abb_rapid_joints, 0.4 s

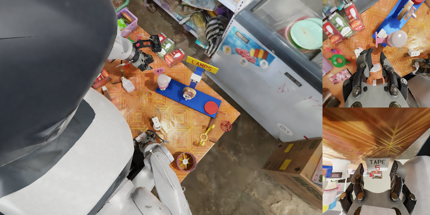R joints -85 -39 28 -121 105 16 -40, 131 -40 18, 5 56 -83, -99 11 1, 79. L joints -21 -34 38 -125 -11 33 -23, 385 150 198, 43 -28 -86, -51 -86 2, 17. Camera 128 -177 925, 20 19 -96, 71 -71 1
T_ROB_R: MoveAbsJ [-84.5,-39.1,28.3,-121.3,104.6,15.8,-40.5], vmax, fine, tool0;
T_ROB_R: g_MoveTo 79.4;
T_ROB_L: MoveAbsJ [-20.9,-34.4,38.2,-125.5,-10.5,32.8,-23.4], vmax, fine, tool0;
T_ROB_L: g_MoveTo 17.2;

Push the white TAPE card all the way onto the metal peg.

T_ROB_R: MoveAbsJ [-84.4,-39.7,28.0,-120.9,103.4,15.4,-40.3], vmax, fine, tool0;
T_ROB_R: g_MoveTo 26.5;
T_ROB_L: g_MoveTo 18.5;
